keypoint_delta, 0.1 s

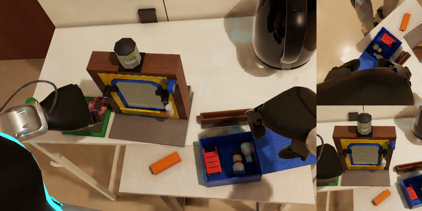R 91 543 210, -27 95 -16, -67 -7 74, 35, tips -30 62 127, -28 105 123, -56 44 54. L -301 566 294, -41 87 26, 90 35 26, 31, tips 7 67 131, 4 105 135, 43 41 59. Camera 708, -17 86 48, 98 20 0

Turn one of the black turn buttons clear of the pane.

R524485503484493492503500495t500500500i500501500m500500500 L522512488488485531483471539i500500500
